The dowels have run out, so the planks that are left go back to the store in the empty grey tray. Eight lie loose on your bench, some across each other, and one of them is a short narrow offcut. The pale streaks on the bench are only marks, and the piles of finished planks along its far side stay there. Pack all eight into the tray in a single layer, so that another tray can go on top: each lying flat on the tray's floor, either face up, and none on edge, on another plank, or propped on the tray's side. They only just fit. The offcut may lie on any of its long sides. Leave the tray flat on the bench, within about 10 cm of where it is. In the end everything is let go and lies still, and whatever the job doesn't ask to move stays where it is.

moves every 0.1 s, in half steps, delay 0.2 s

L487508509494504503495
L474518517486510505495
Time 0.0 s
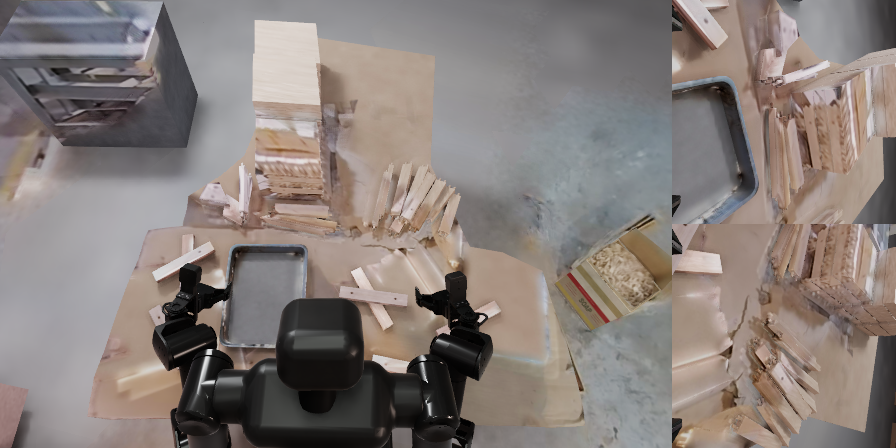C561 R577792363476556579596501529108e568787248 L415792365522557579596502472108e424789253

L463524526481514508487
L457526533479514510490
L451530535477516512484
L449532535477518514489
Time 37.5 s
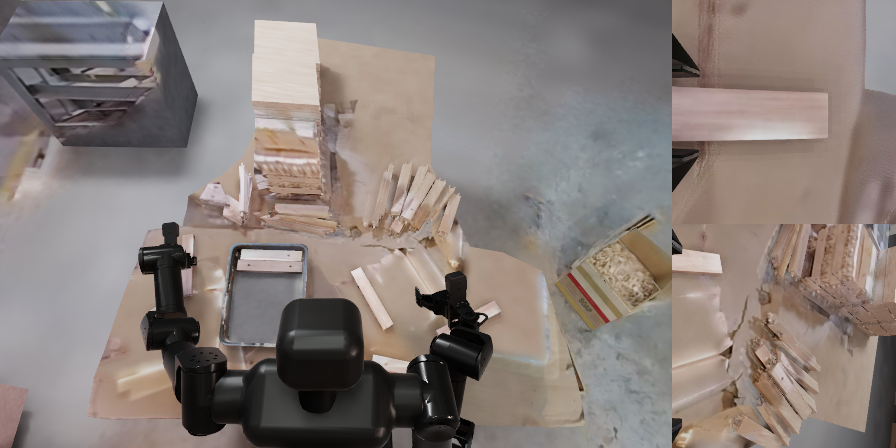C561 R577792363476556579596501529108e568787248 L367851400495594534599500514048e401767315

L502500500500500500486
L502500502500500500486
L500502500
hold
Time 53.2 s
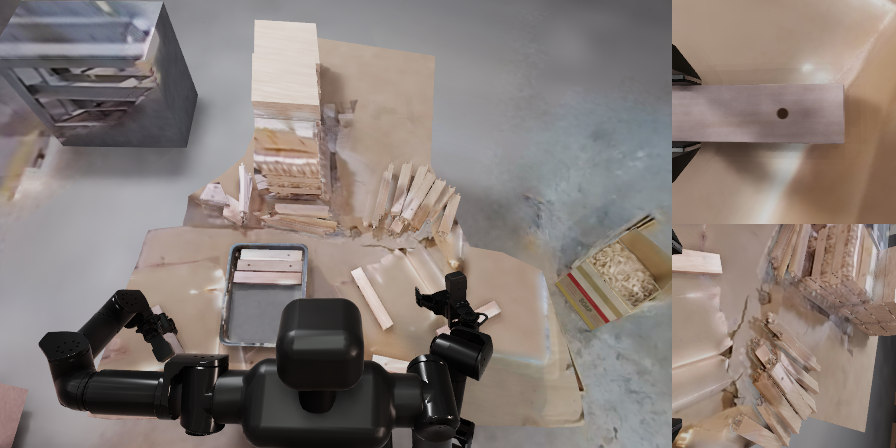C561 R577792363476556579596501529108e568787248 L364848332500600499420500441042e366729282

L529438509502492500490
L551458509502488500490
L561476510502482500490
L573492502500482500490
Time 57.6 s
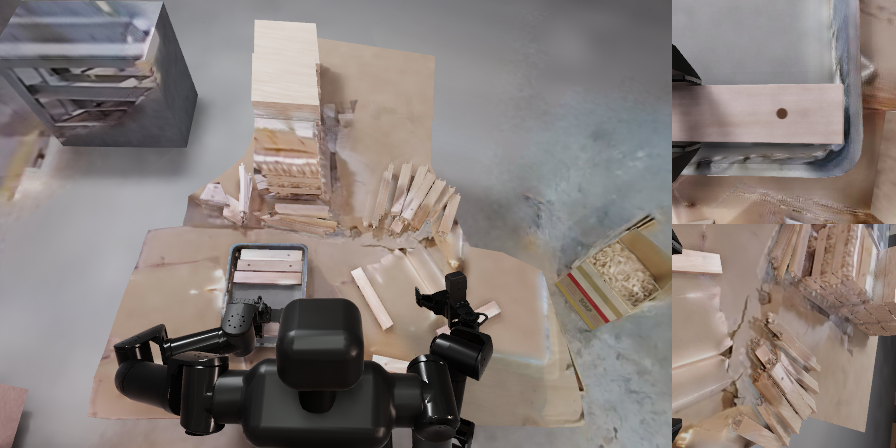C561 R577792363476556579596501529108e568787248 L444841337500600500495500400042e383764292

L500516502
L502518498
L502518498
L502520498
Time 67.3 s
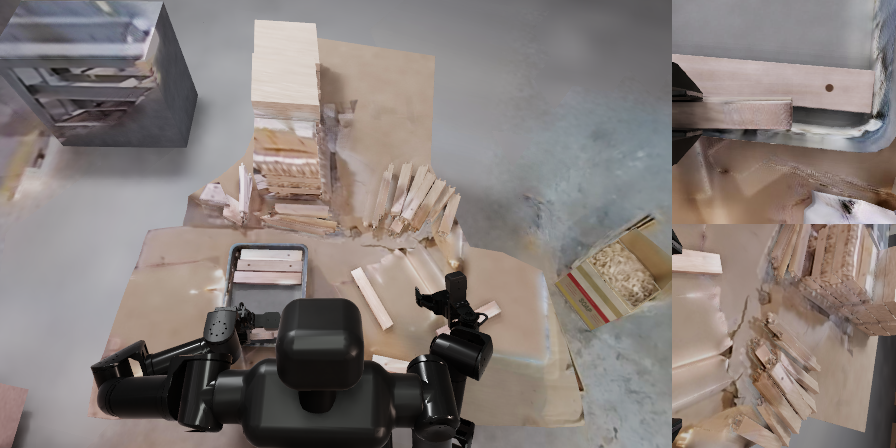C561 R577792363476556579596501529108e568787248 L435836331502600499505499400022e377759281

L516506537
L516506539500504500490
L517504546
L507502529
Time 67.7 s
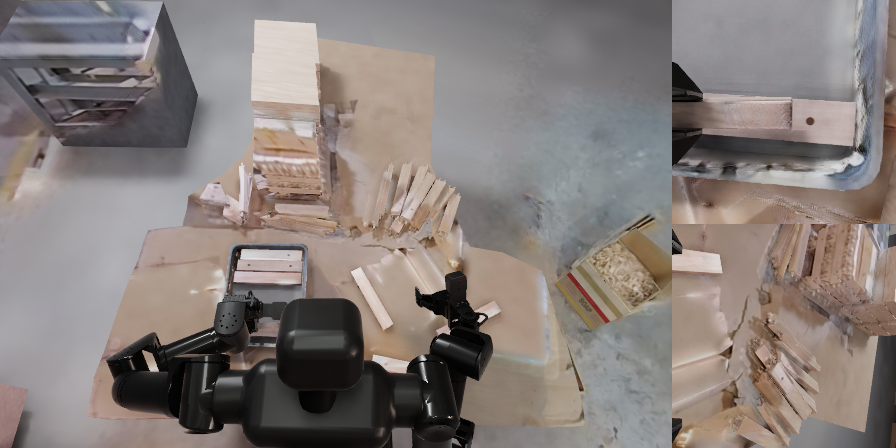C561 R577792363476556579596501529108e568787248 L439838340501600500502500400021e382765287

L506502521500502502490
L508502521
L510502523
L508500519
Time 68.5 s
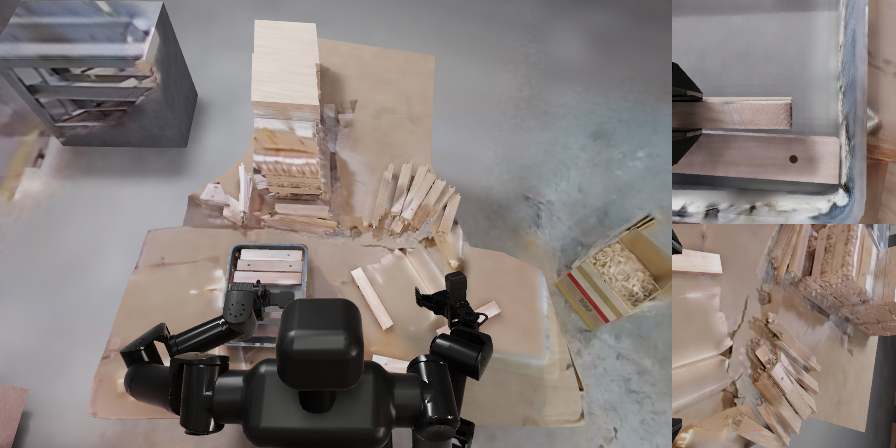C561 R577792363476556579596501529108e568787248 L442839349501600500499500400021e387768293

L505500512500502500490
L505500510
L503500506
hold
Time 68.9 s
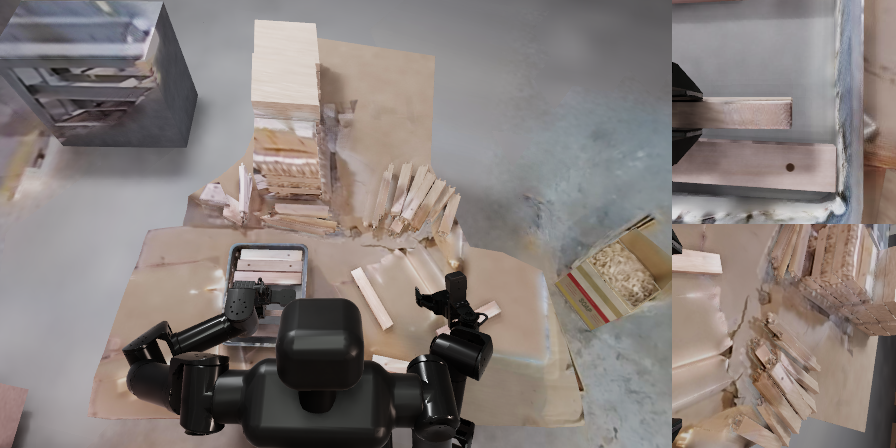C561 R577792363476556579596501529108e568787248 L443839351501600500498500400021e388768294

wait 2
L500502498
L500506496
L499512492500500496490
L499516488
L497516488500500496490
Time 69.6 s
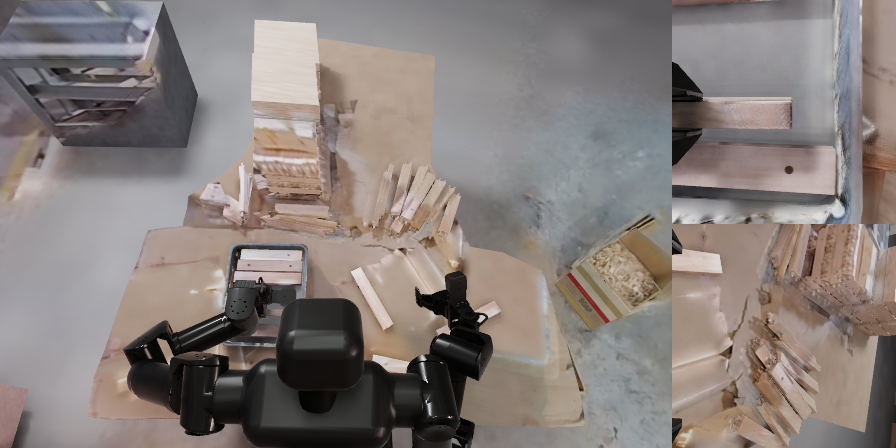C561 R577792363476556579596501529108e568787248 L444840351501600500498500400021e389769294

L499516488
L497518490500500498490
L497520492
L497520494
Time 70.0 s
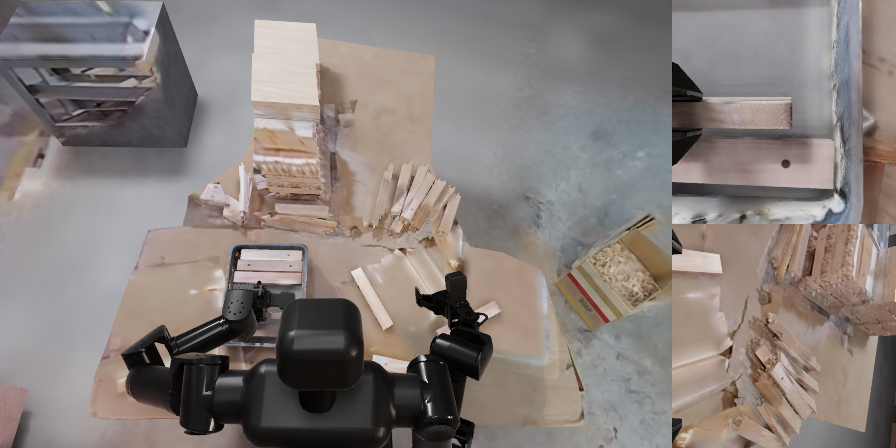C561 R577792363476556579596501529108e568787248 L444843349504600500497500400021e388769292

L500520496
L499516494
L499512492
L499508490
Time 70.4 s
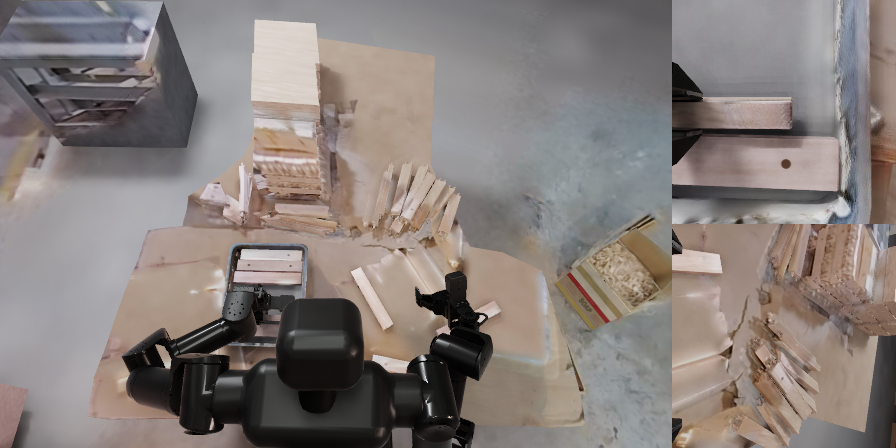C561 R577792363476556579596501529108e568787248 L444846348504600500497500400021e388770290

L499504488
L499502488
L499502490
L499502490
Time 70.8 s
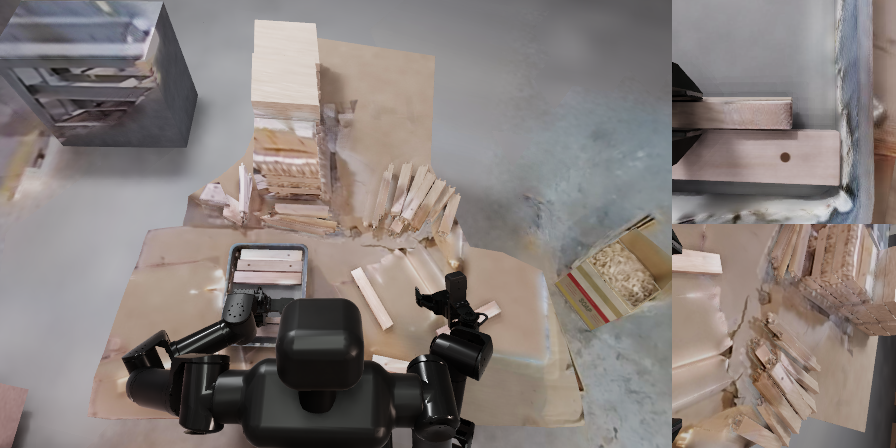C561 R577792363476556579596501529108e568787248 L444848346504600500497500400021e388770289

L499500488
L499502486
L499502486
L499502486
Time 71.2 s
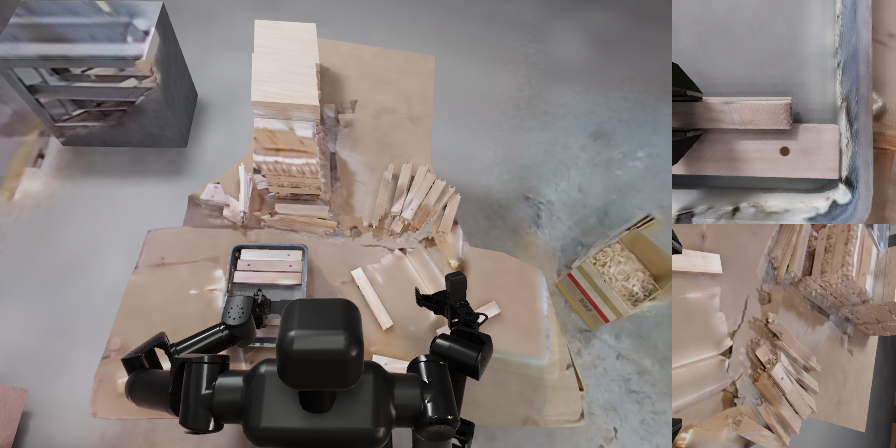C561 R577792363476556579596501529108e568787248 L444847345504600500497500400021e388770288

L497502486
L497504486
L499504486
L499502490
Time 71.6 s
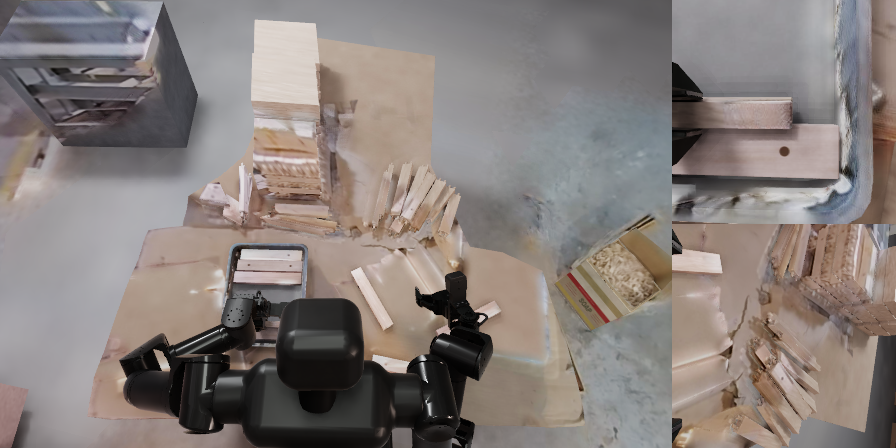C561 R577792363476556579596501529108e568787248 L444848343504600500497500400021e387770287

L499502494
L498502496
L498502496
L498502496
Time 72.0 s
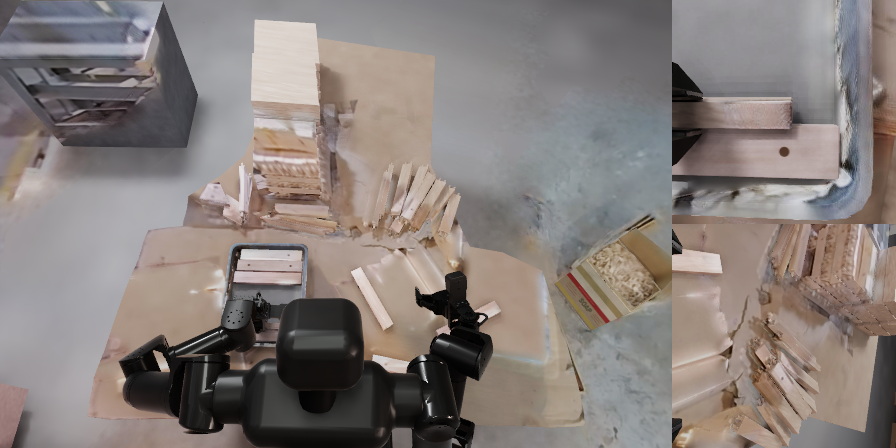C561 R577792363476556579596501529108e568787248 L444848342504600500497500400021e387770287

L498502496
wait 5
R505508493498510500495 L500500500500500498514
R511516489496518498495 L500500500500500498511
R510526483494526499489 L500482502500500500515
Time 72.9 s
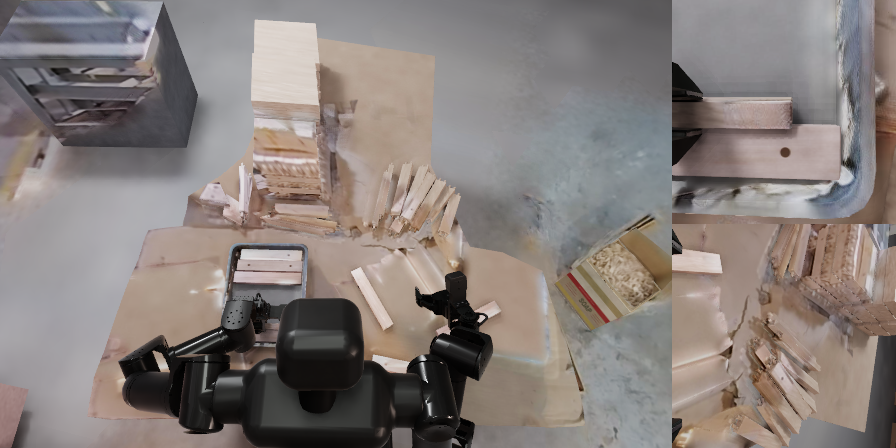C561 R577792363477556580596501527108e567788248 L443848341504600500497500400022e387770286

R512530479492532499492 L500464502500500500509
R512532477490534501486e462500486 L495448509502500500516
R512532477490534501490e478496484 L487440511502500500512
R513532474492534501486 L466446520502500500510
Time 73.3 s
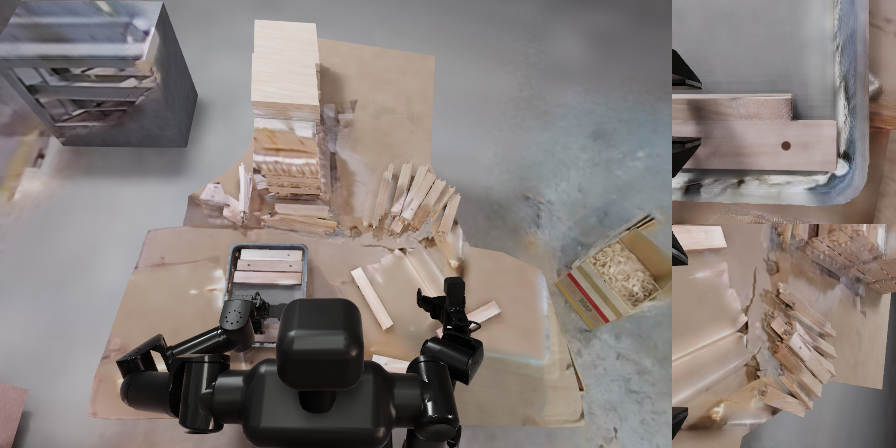C561 R581797360495560580600500507096e560788245 L443844341505600499498499400039e385768287

R513532474492534503491 L450456525502500500505
R521534472490536503486 L439466529504500502505
R525534471490538501490 L438472527
R525536471490538503488 L436476525500500500505
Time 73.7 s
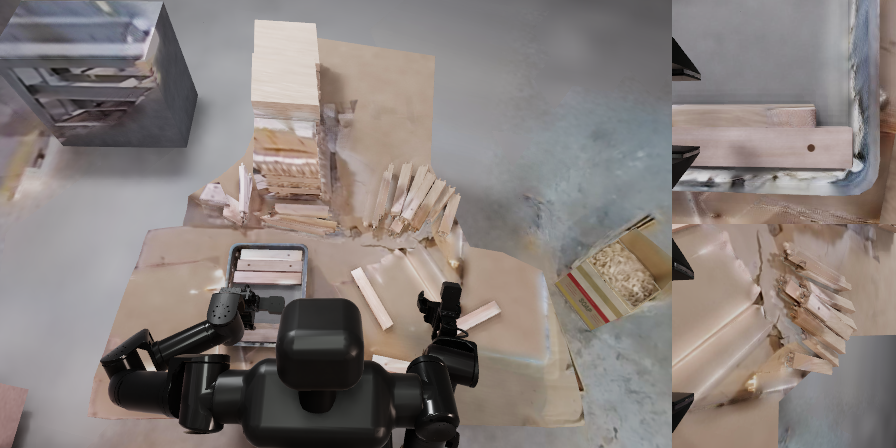C561 R584803355514565575598501481081e558787242 L436834344505600499497499400051e380761287

R523536473490536503492 L434474527
R523538473488536503495 L433474529502498502505
R517538474490534505500 L434476527
R514538476493534507500e505494489 L434478525502498502505
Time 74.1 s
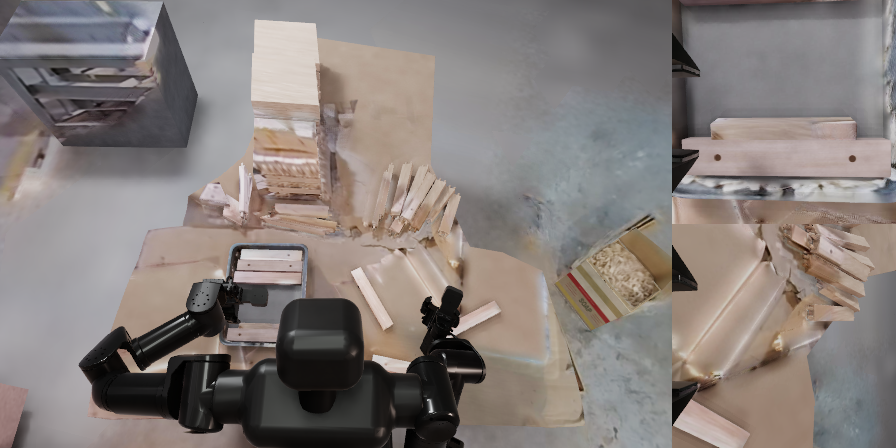C561 R589810350532570564589500455068e559785239 L424829348505600499497499400056e374752285

R513538474491536507500e505496491 L432478525
R513538474491534507500 L430482527500500500506
R514536476493534507500 L430484527
R512536477495536509500e502500500 L428486528
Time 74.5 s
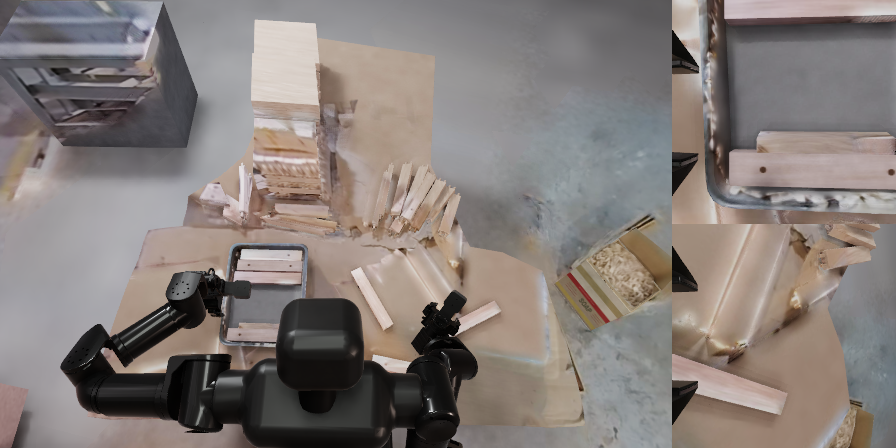C561 R593817345545575549575500433067e559785238 L411825352505600499497500400061e369743283

R512536477495536509500e508500501 L430488525
R513538474493534509500 L430492525
R514538476495536509500 L430494525
R507522487499522506500e516500502 L430494527
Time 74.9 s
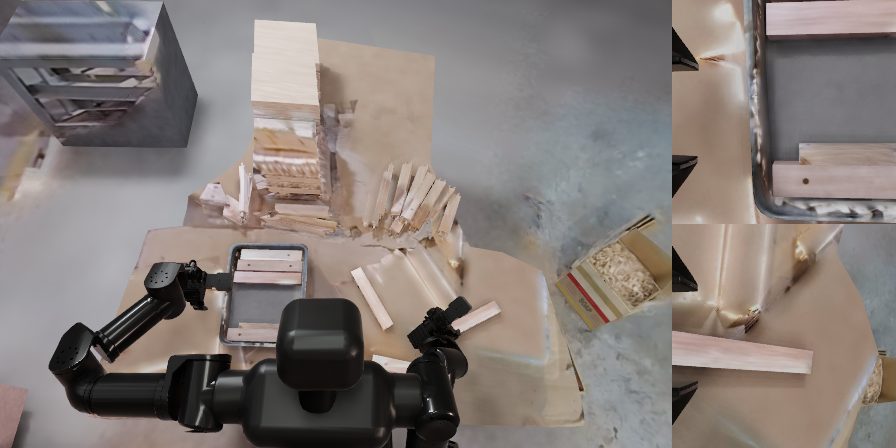C561 R597824339552579533554500416067e559785239 L398823357506600499497499400064e367736283

R498508498e536494494 L431494529
L430498527
L430502527
Re540490494 L430502527e509532507
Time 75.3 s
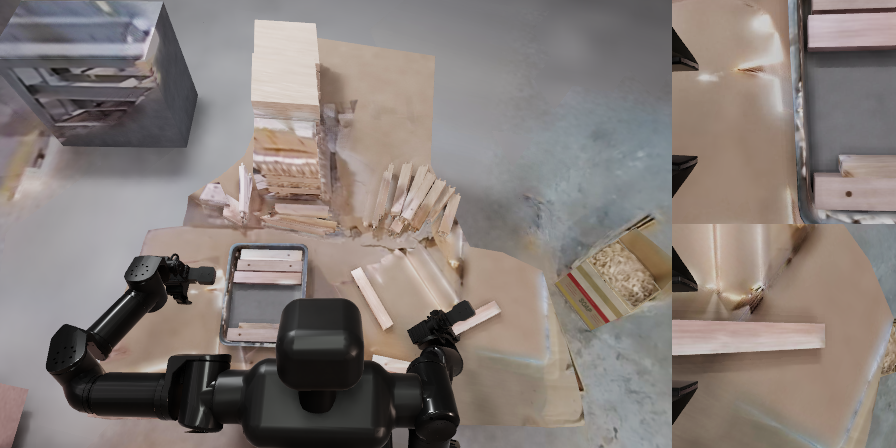C561 R598827337553581526543501410067e562785239 L385823361505600499497499400064e367735284

Re552488493 L433502529e511536511
L438504527
R498502498 L446502524
Re530492499 L458502519
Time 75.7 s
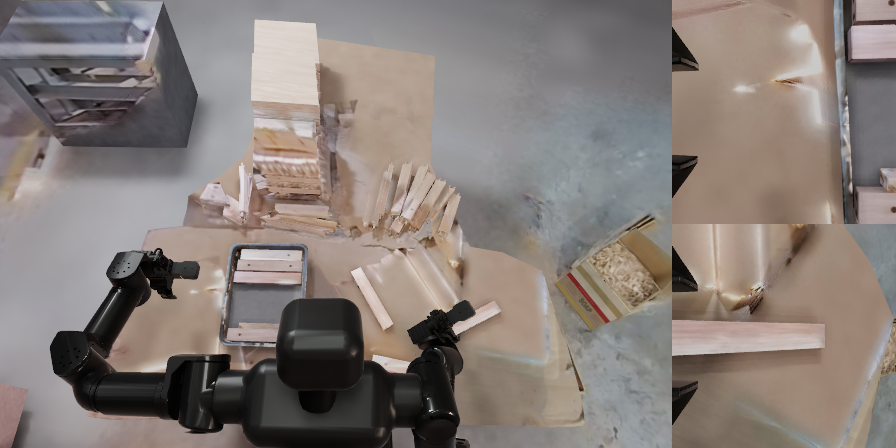C561 R598827337553581526543501410067e568783238 L371824366505600499497499400064e369740285

Re538488498 L477500512
L481500510
L481500510
L481500508
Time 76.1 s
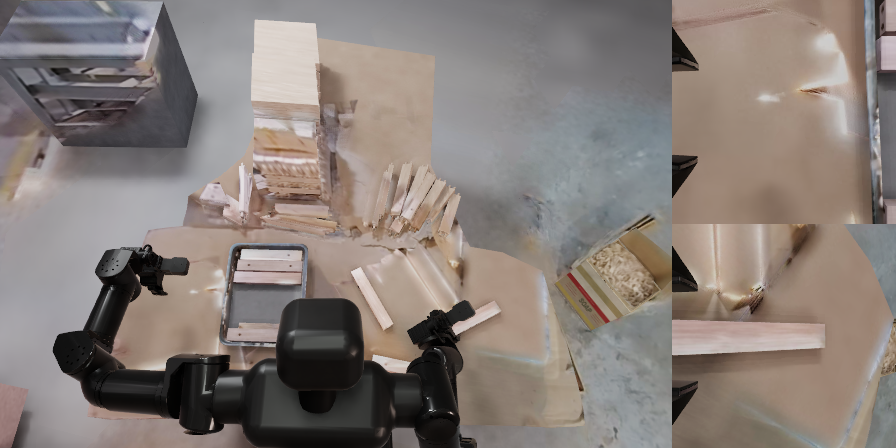C561 R598827337553581526543501410067e573782238 L364824369505600499497499400064e371743288

Re522494500 L485500510
Re526492501 L487500507
L489500507
L490500505
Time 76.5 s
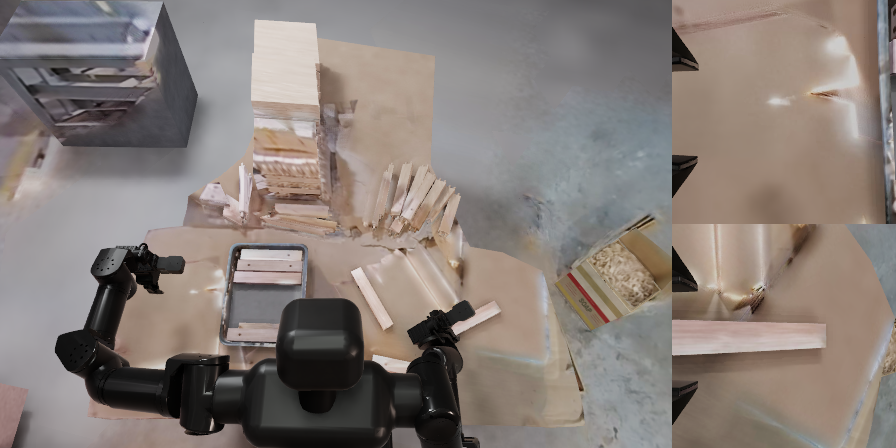C561 R598827337553581526543501410067e575781238 L361824370505600499497499400064e372745290

L492500505
L490500505
L492500505
Re512496501 L496498504
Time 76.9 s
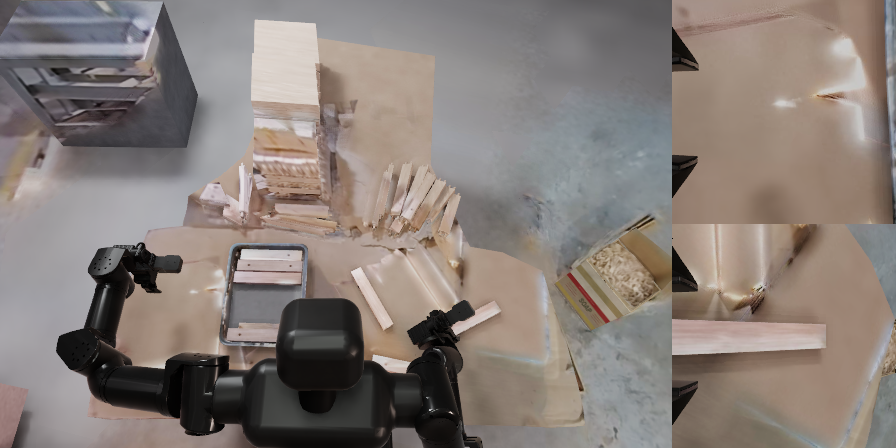C561 R598827337553581526544500410067e576781238 L359825371505600499497500400064e372745291

Re512496501
hold
hold
hold
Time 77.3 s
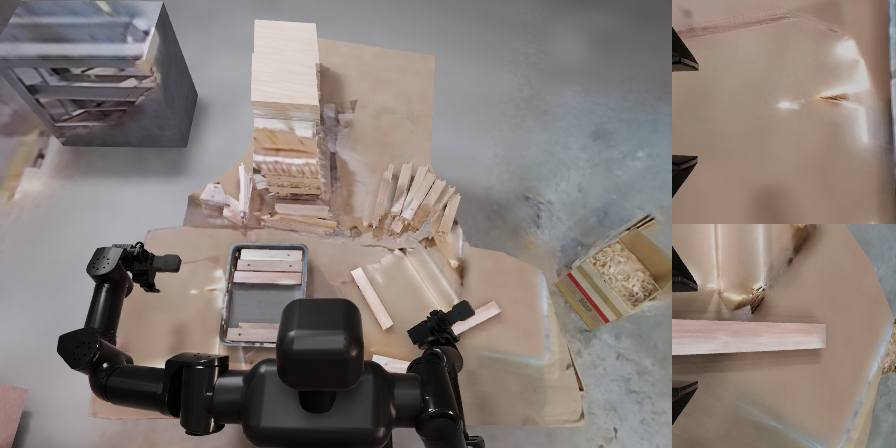C561 R598827337553581526543500410067e578780238 L358824371505600500498500400064e373746292

R508514503
R515526506
R523536512
R528540515500498500500
R532544517
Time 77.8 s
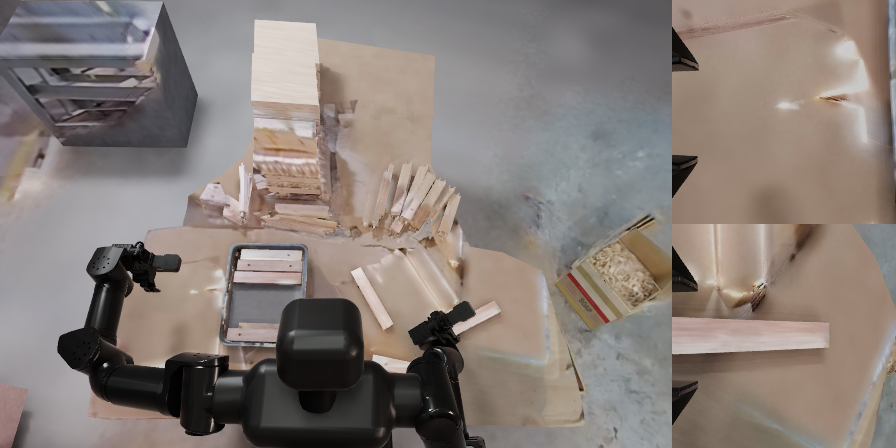C561 R600831338553581526544500410067e578781238 L358824371505600500497500400064e373746292

R534544517
R523528512
R519524510
R517526512502498498500
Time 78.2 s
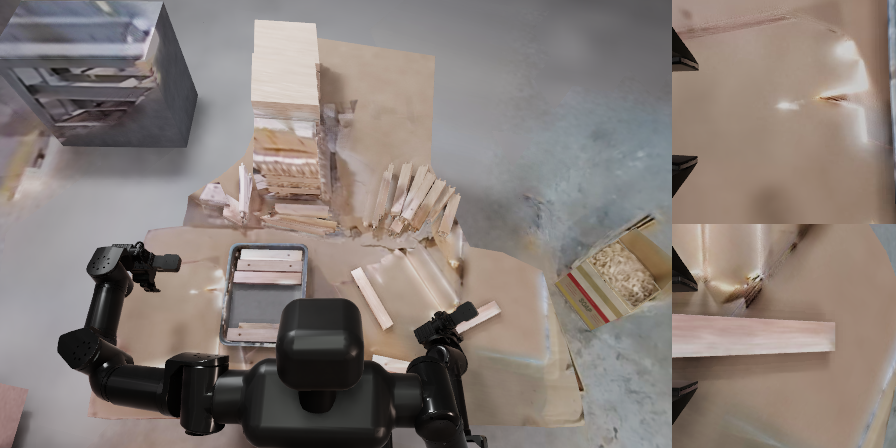C561 R605840340552581526545500410067e579781241 L358824371505600500497500400064e373746292

R517528510
R509520507
R505516506
R503516506e511498507
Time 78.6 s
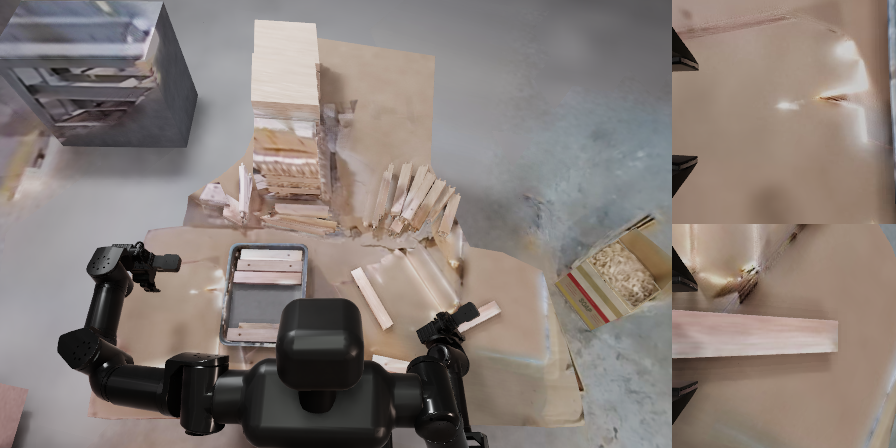C561 R608845342553581526545500411067e580782243 L358824371505600500497500400064e373746292

R500516504e511498507
R500512504
R500510504
R500508504
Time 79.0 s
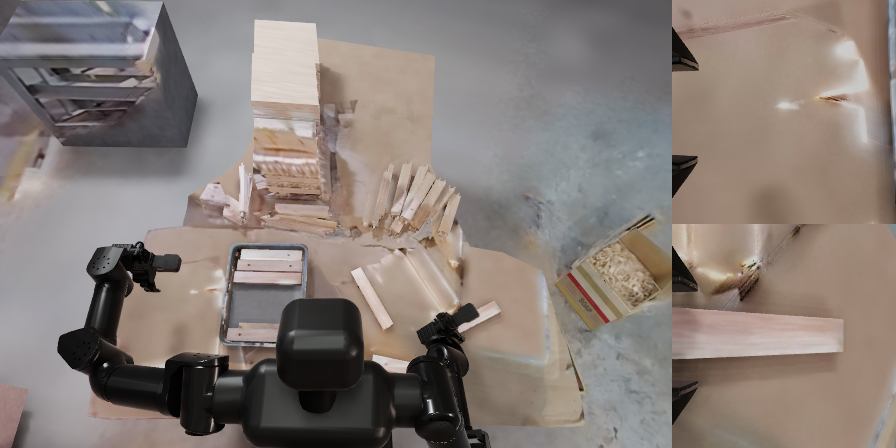C561 R609848342553581526545499411067e581782244 L358824371505600500497500400064e373746292

R500508504
R498508504
R500506504
R498504504500500502461
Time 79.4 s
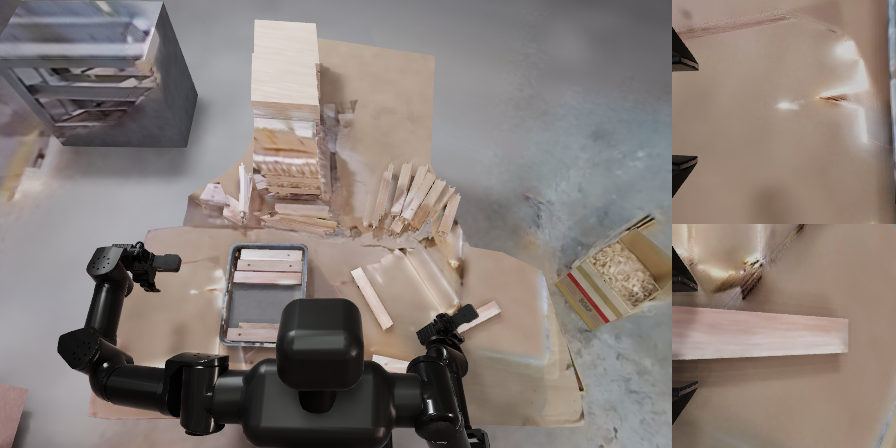C561 R609850342553581526545499411067e581782244 L358824371505600500497500400064e373746292

R498500504500500500461
R500498504502500500471
R500500502502500500487e508496501
R500498502500500500487e508496501
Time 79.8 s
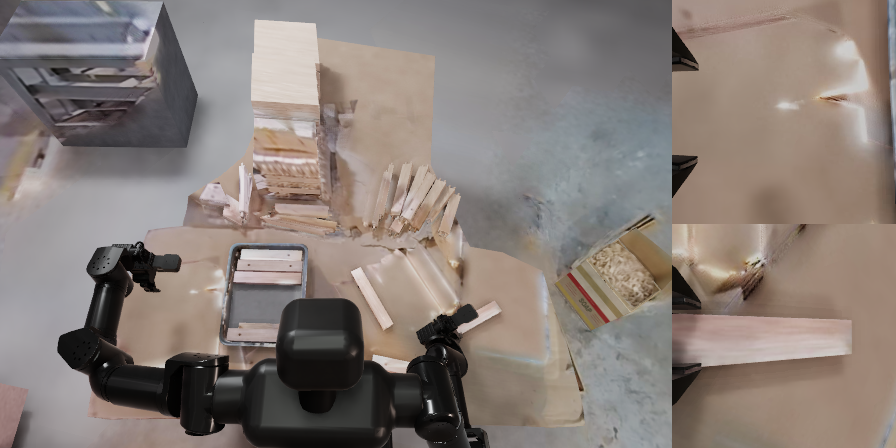C561 R609851342552581526545499411041e581782245 L358824371505600500497500400064e373746292

R500500502500498500487
hold
hold
hold
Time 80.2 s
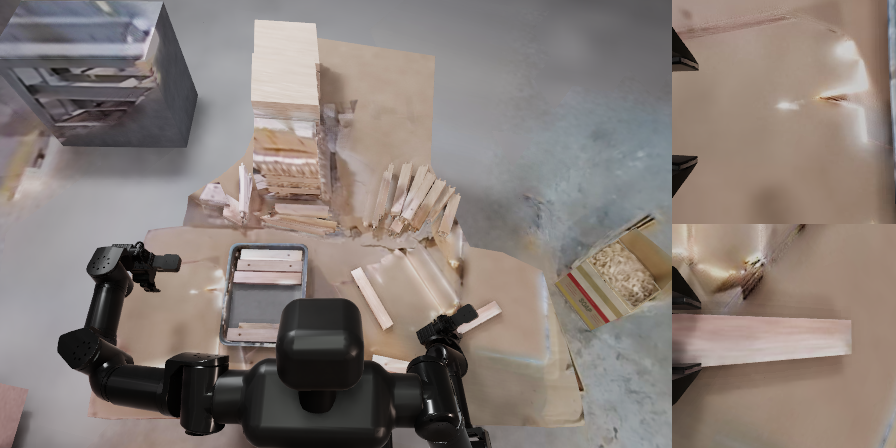C561 R609851342553581526545500411041e582782245 L358824371505600500497500400064e373746292

hold
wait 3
R500480500500496500490
R500462500500490500490
R502440502500486498490
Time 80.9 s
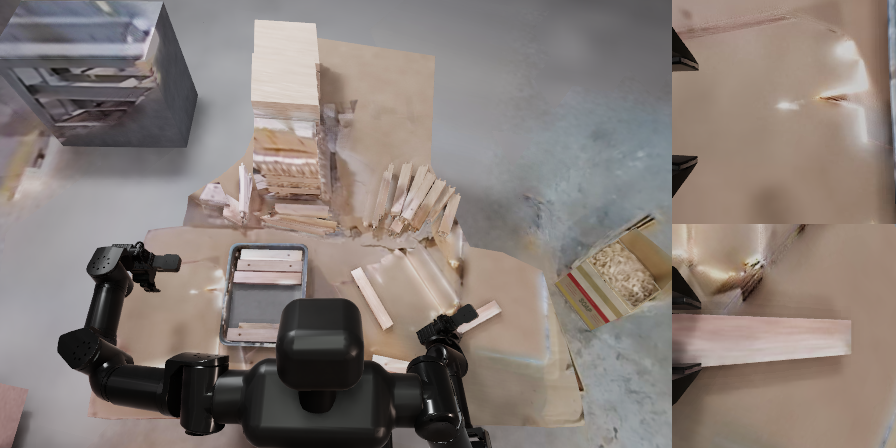C561 R609851342552581527546500411041e583781244 L358824371505600500497500400064e373746292

R500432502500484498490
R485434510502480498490
R469440515500476498490
R450460521500472498490e512494501
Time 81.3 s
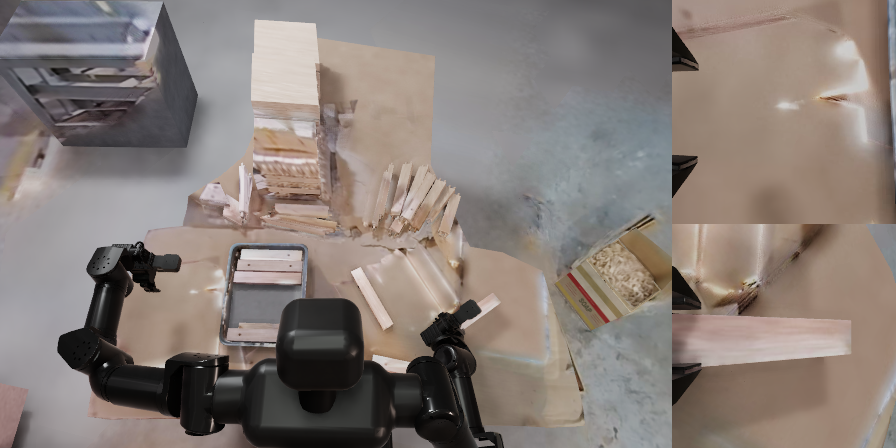C561 R607840343548581532555500417041e588777242 L358824371505600500497500400064e373746292

R443476528502470498490e505500508
R433490529502468500490
R431494531502468500490
R431496531500468500490
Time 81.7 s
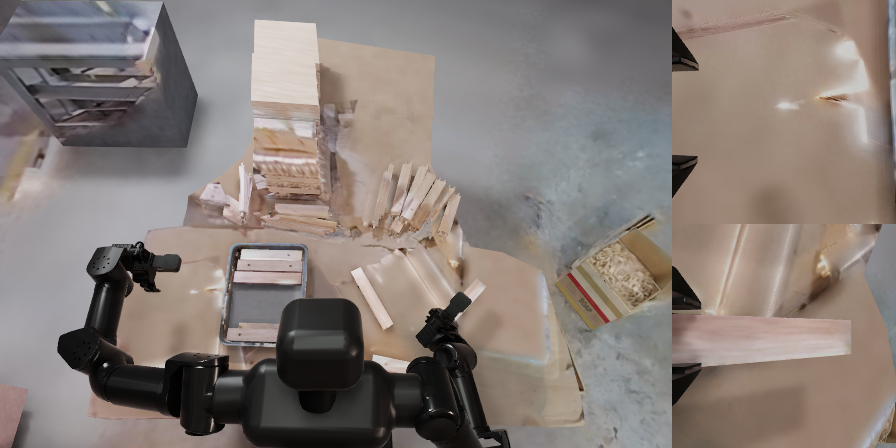C561 R597834347541581541571500430041e591775242 L358824371505600500497500400064e373746292

R431498533500468500490
R431496533502468500490
R431496533502468500490e501510530
R431496531502468500490e500512534
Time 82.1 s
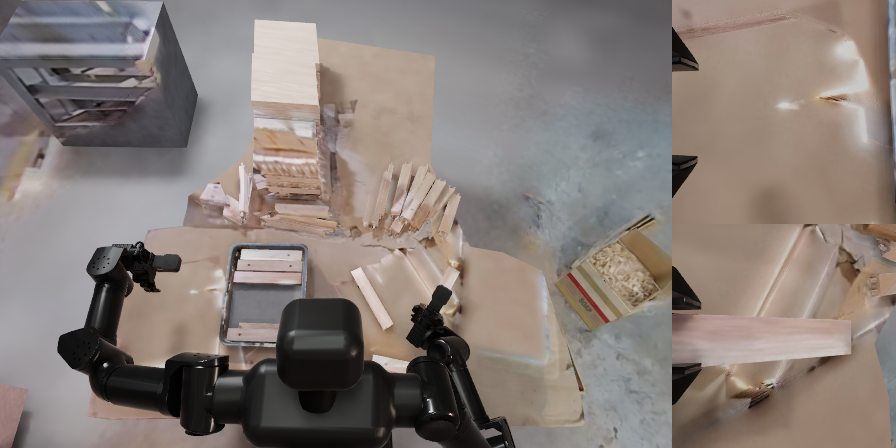C561 R583834353530581549585500448041e594776247 L358824371505600500497500400064e373746292

R429496534502468500490
R431498531502468498490
R431496531502468498490
R431496529500468500490
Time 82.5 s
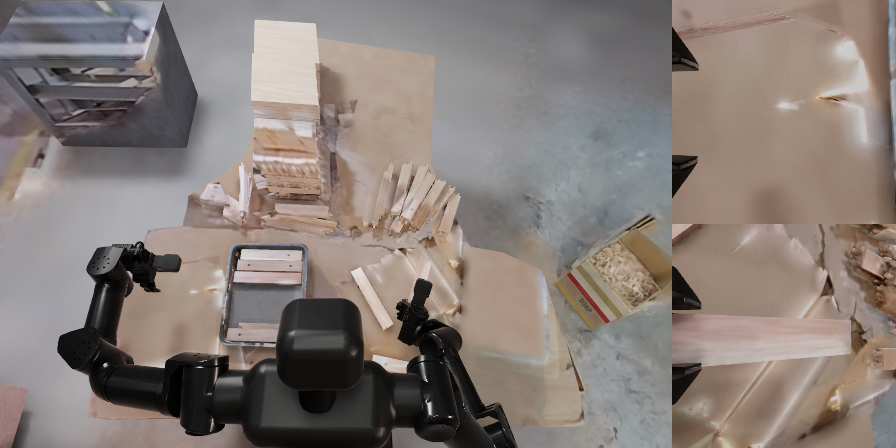C561 R569835359518581555595500469041e595777253 L358824371505600500497500400064e373746292

R431496529502468500490
R431496529502468500490
R428498526502468500490e489514545
R428496526502468500490e485514546
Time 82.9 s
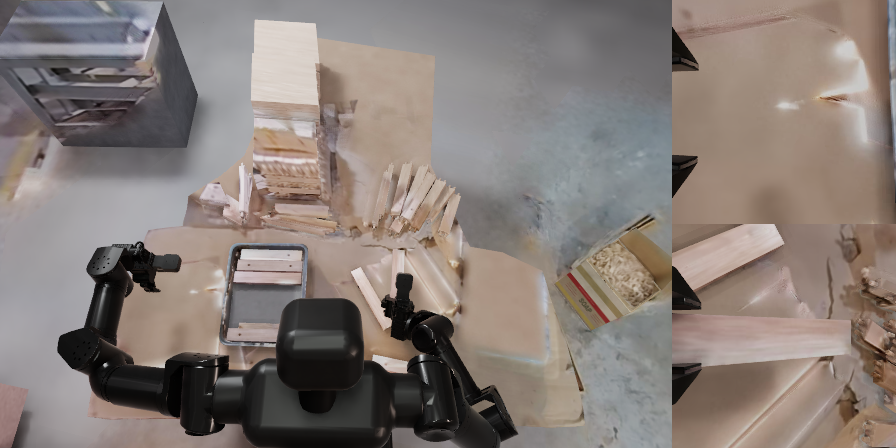C561 R555835363505581558600500491041e596779262 L358824371505600500497500400064e373746292

R426498522502468500490
R428496522502468500490
R428496520502468500490
R428496522502466500490
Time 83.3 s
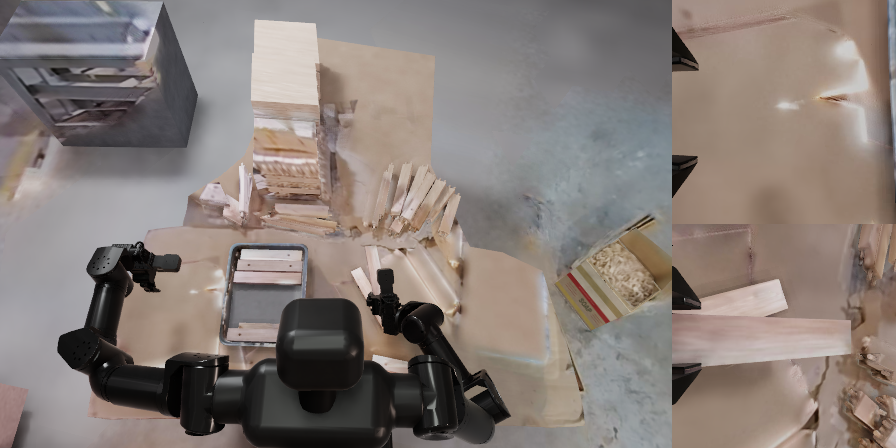C561 R540836367491581557599500515041e594780271 L358824371505600500497500400064e373746292

R425498518502464498490
R425496518502464498490
R423496516502466500490
R425496514504466500490e479500552
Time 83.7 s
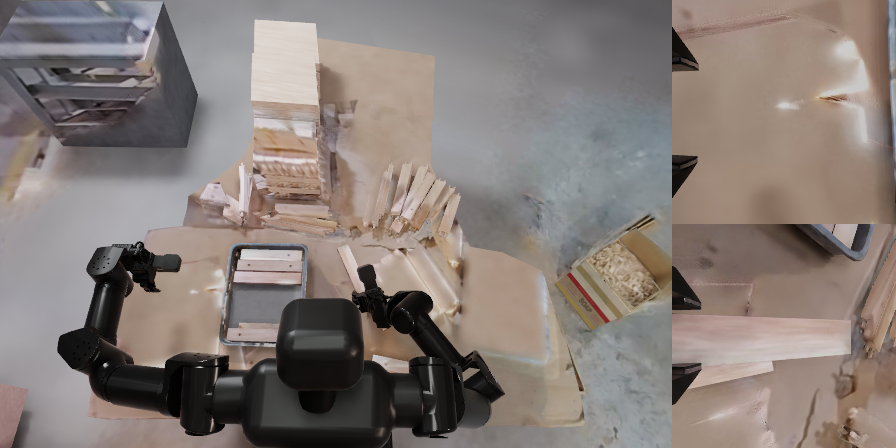C561 R526836370477582553592500539041e593780282 L358824371505600500497500400064e373746292

R425498510502464500490
R422498508502464500490
R425496512504466500490
R424498508502464500490
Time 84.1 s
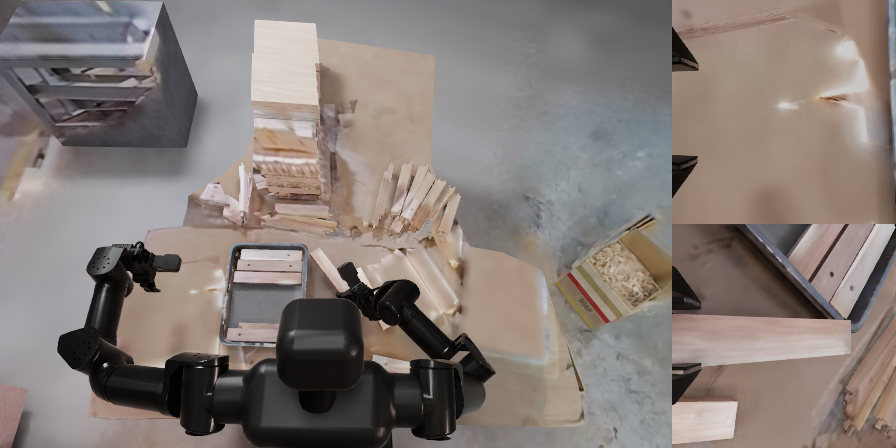C561 R511837371464582546580501561041e589780293 L358824371505600500497500400064e373746292

R424498506502464500490
R424496508504464500490
R424496506504464500490
R424498506502466500490e459486551
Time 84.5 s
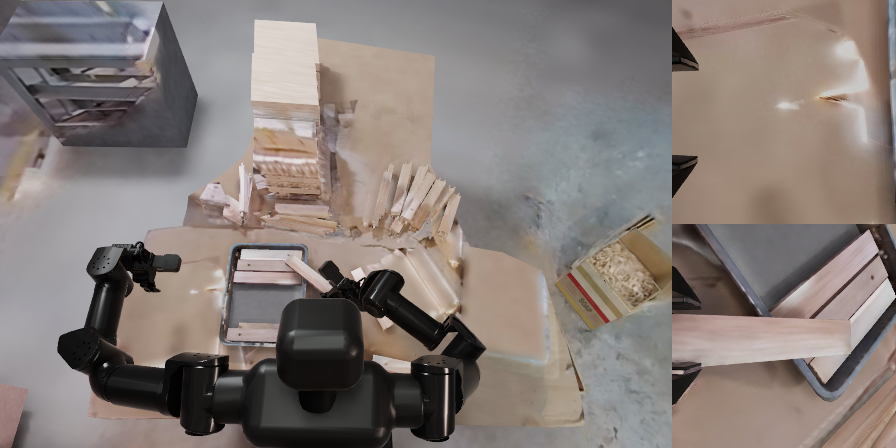C561 R496838371454581535562501579041e585777304 L358824371505600500497500400064e373746292

R424498504502466500490e455486549
R422498502502464500490
R424498504504464500490
R430498507504468500490
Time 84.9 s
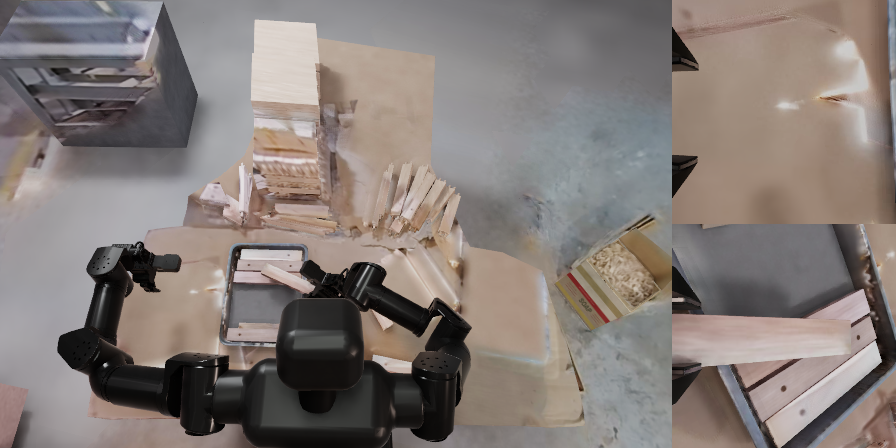C561 R481838370446581522540502592041e577774315 L358824371505600500497500400064e373746292

R442500506504472500490
R454500505504478500490
R474498505502488500490
R476496503502490500490
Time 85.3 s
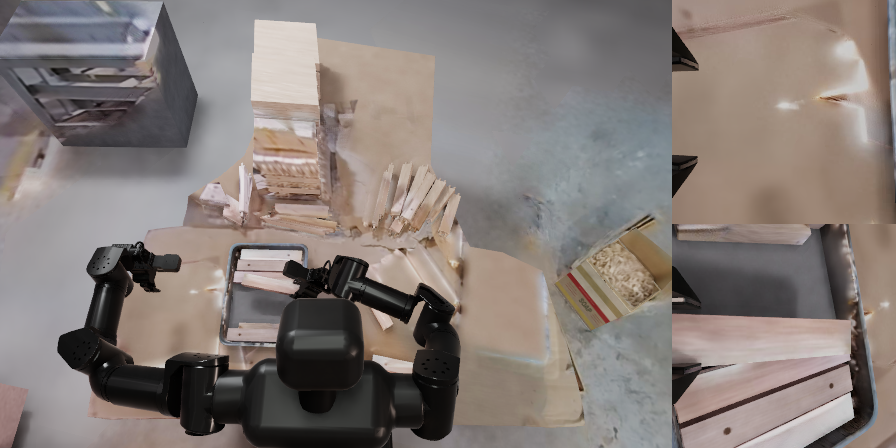C561 R468839370443581511519501598041e569770323 L358824371505600500497500400064e373746292

R476498504502490500490
R472496501502488502490
R478498504502490502490
R482498504502492500490
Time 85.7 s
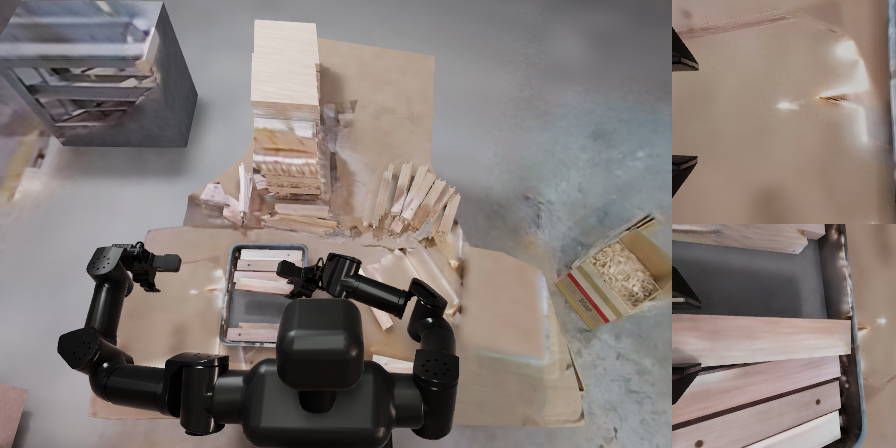C561 R464839370442581506512501599041e564768326 L358824371505600500497500400064e373746292

R484496502
R486496501502494500490
R486498501502494502490
R486498503502494502490
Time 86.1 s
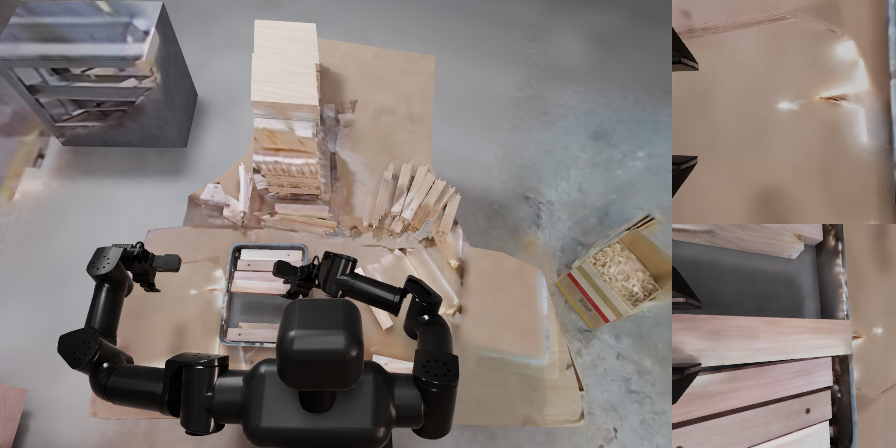C561 R461839370442581504507500600041e562767327 L358824371505600500497500400064e373746292

R488496501
R492496503
R494496503
R496496502
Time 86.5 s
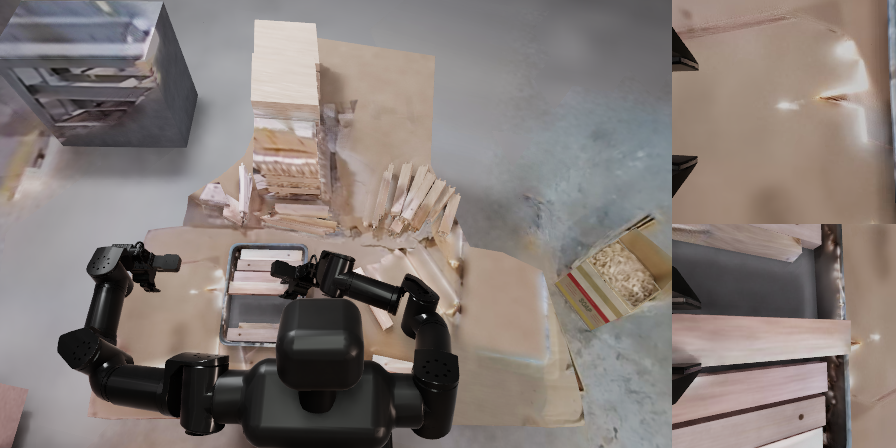C561 R459839370441581502504500600041e560766328 L358824371505600500497500400064e373746292

R496496502
R496496502
R496496500
R496496500
R496496500
R496498502
R496498502
R496498502
R498496502
R498496502
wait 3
R498500502
R500504504
R500506504
R500508504500498498490
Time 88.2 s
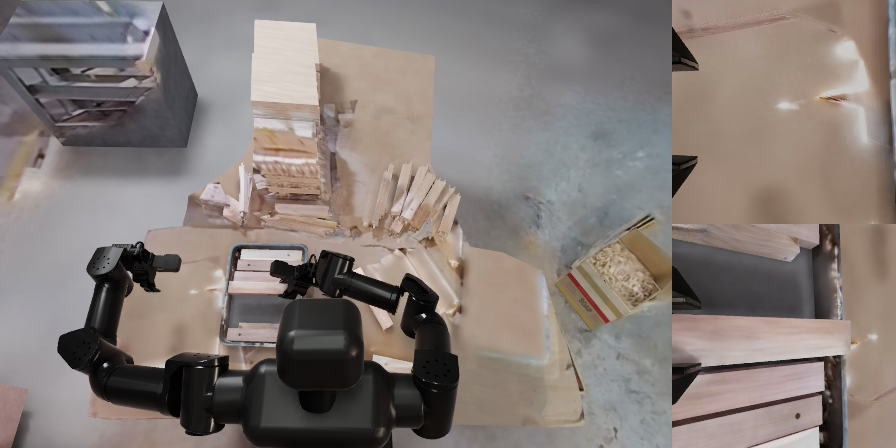C561 R458839371441581502504500600041e560766328 L358824371505600499497500400064e373746292

R498508504
R499508506
R500508504
R500508504
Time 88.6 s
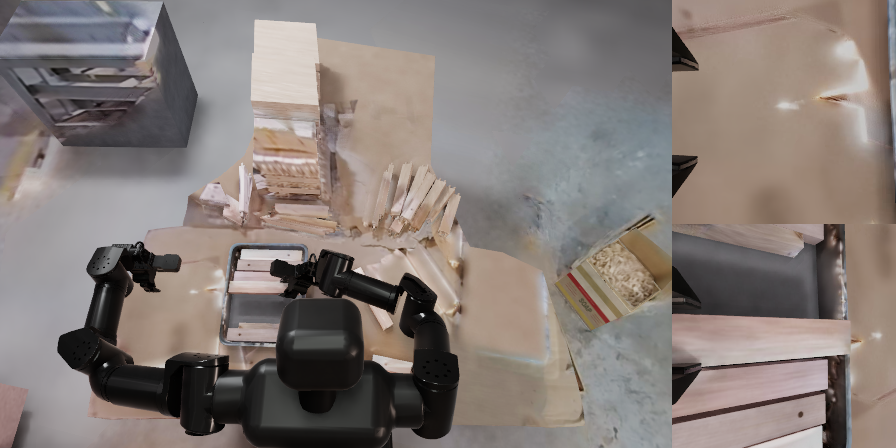C561 R459840372442581502503499600041e559766329 L358824371505600499497500400064e373746292

R500508504
R500508504498498500490
R500508504
R501508506
